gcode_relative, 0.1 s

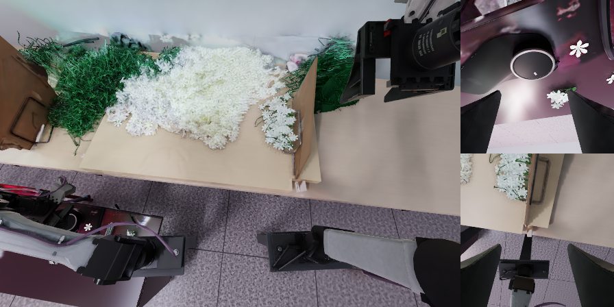R 279 -271 319, 48 1 -88, 3 -100 0, 87. L 112 691 -189, 2 -1 -100, -46 -89 0, 87. Camera 52 2 564, 41 -3 -91, -3 -100 2

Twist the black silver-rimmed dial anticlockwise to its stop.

G4 P0
